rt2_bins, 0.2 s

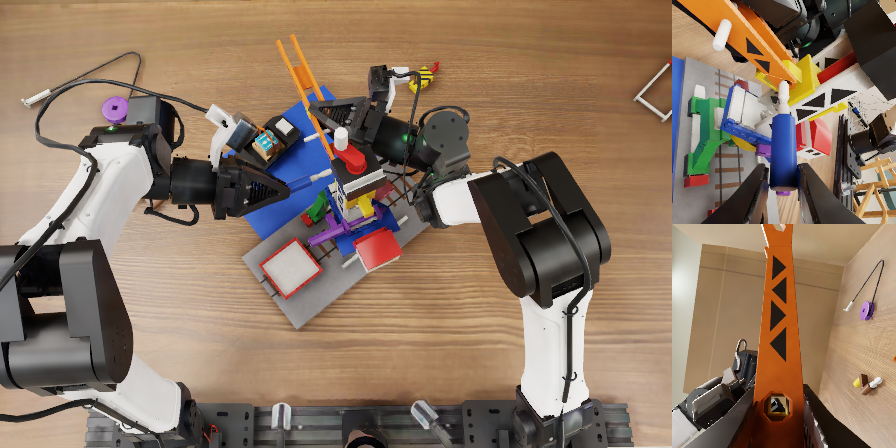R 428 52 180, 34 93 12, 17 6 -98, 22. L 314 106 172, 4 -93 -35, -64 -29 71, 14. Camera 29 21 890, 31 1 -95, -1 -100 -1

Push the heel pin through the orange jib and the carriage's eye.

0 128 128 128 128 128 128 255 128 127 128 128 128 128 255
